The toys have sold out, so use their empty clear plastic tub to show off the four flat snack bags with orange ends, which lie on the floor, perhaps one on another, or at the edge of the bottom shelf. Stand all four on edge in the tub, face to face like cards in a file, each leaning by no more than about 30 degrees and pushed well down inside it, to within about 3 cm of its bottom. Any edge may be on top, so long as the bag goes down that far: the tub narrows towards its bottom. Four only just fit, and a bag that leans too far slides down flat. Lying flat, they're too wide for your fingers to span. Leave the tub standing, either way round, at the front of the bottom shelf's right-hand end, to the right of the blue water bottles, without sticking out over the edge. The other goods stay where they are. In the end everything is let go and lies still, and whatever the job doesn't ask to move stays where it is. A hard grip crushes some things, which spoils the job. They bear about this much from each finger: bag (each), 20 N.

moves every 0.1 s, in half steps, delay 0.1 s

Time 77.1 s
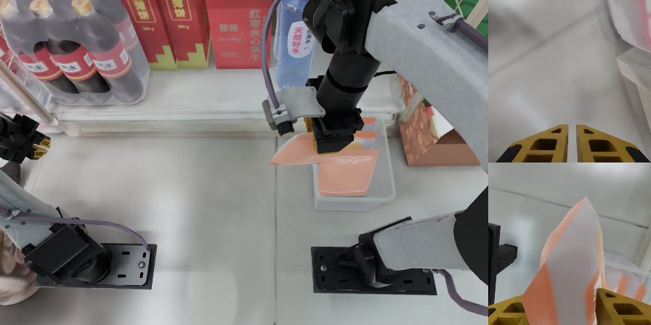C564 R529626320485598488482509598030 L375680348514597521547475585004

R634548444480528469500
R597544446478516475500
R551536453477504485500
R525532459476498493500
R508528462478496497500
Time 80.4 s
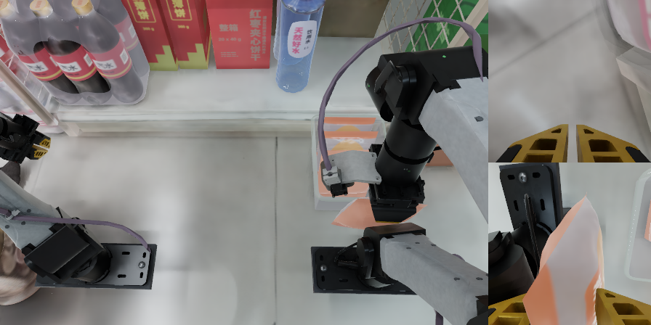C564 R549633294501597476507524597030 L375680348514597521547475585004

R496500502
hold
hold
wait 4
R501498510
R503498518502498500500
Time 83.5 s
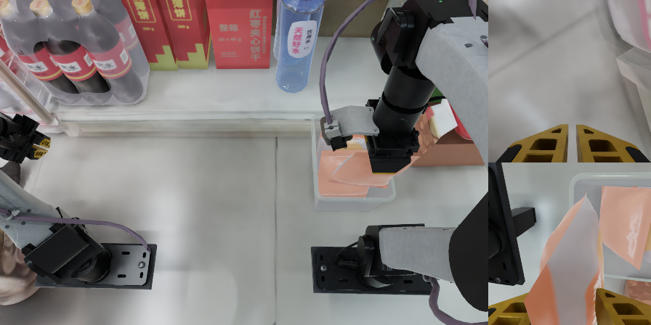C564 R550632314500599483502517599029 L375680348514597521547475585004

R499586488482500497500
R499590482480500499500
R499588482482502499500
R499588482482500499500
R497588482484500499500
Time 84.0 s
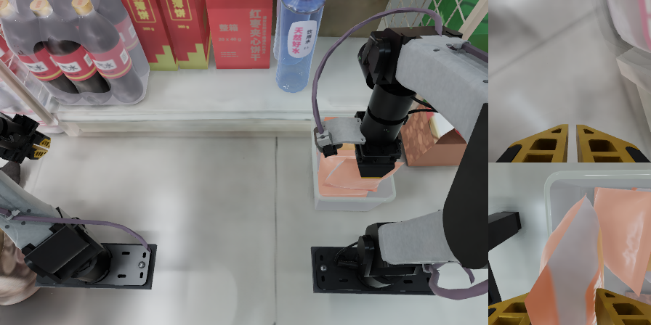C564 R550648318500598481502519598029 L375680348514597521547475585004

R499586480484500499500
R499578478486500499500
R499572478486500499500
R499560484492500500500
R499552490
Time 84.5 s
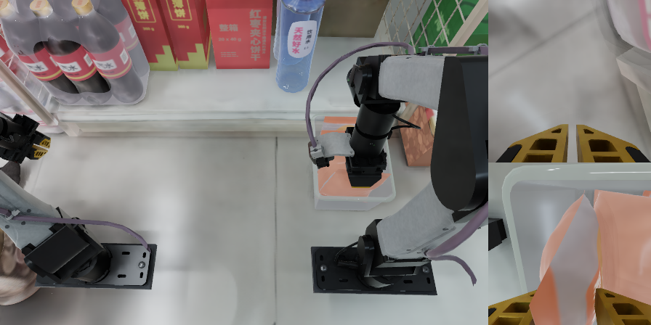C564 R550663319500597477502523597029 L375680348514597521547475585004

R499538488496500500500
R499530486
R499522482
R499518480
R499514480
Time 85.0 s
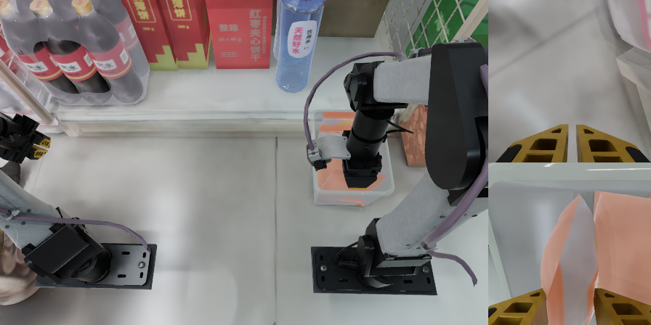C564 R550667320500598478502522598029 L375680348514597521547475585004

R499514480494500500500
R499514480
R499512480494500500500
R499508482494500500500
R499506486
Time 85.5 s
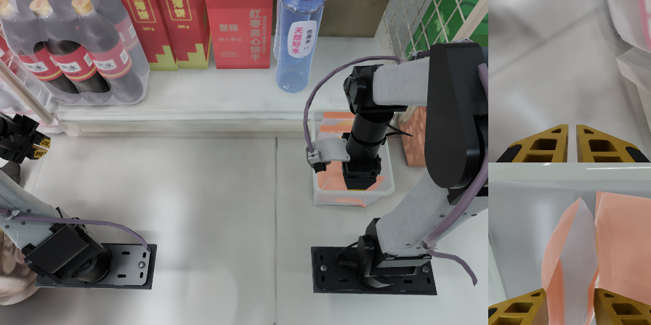C564 R550669320500598478502522598028 L375680348514597521547475585004

R498502492
R498502492
R500502492496502500507
R500502492
R500502492
R500500494
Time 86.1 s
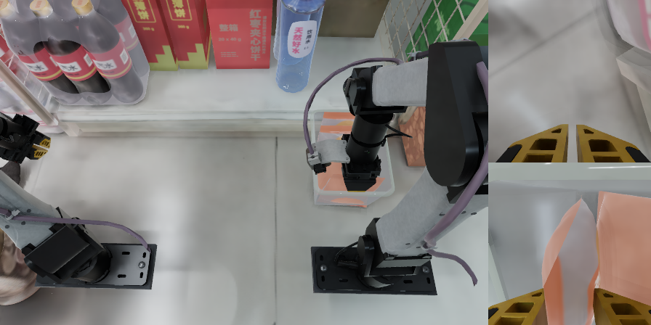C564 R550669319500597477502523597027 L375680348514597521547475585004

R500500496
hold
hold
R500498498500500500514
R500498500500500500511
R500498500500500500505
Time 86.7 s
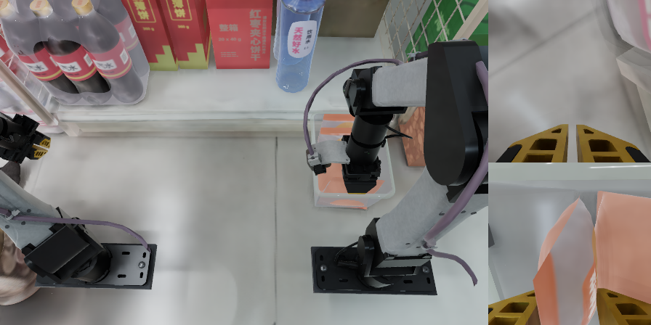C564 R550669318501597476502524597036 L375680348514597521547475585004

R500498506
R499488512
R499478516
R500452526
R501430542508500500500
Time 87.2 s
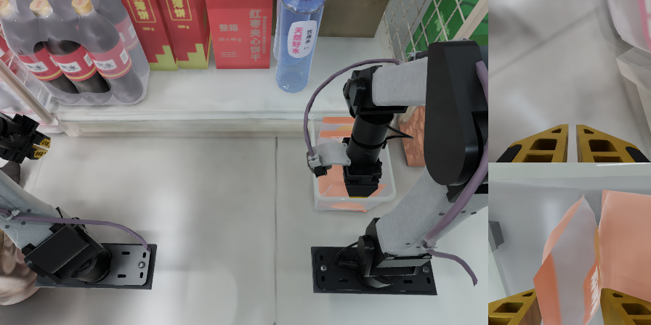C564 R550668316501596472502528596038 L375680348514597521547475585004

R497416552518508497500
R493410556526518494500
R485430541531540486500
R480452535537556478500
R476468525540570476500
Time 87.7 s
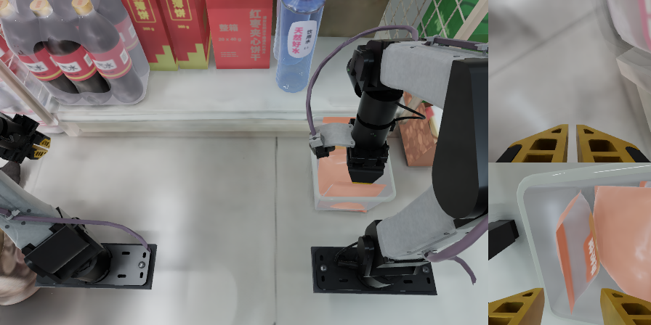C564 R549655319502597476514523596038 L375680348514597521547475585004

R477476517540580476500
R479482513541586478500
R481482517545586481500
R481480519551588485500
R481480521553586489500
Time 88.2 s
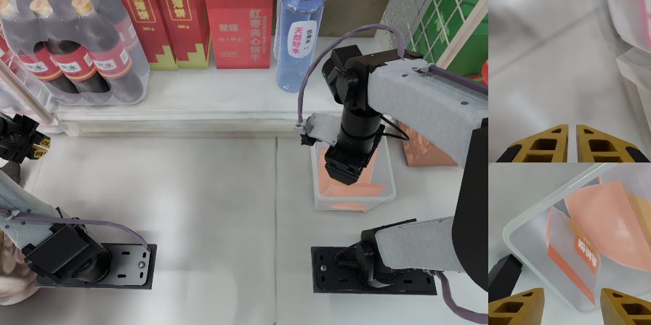C564 R544651319511599495556498583038 L375680348514597521547475585004

R479478523556586495500
R476476525560584502500
R472470524564584510500
R468466524565582518500
R465462522566578528500
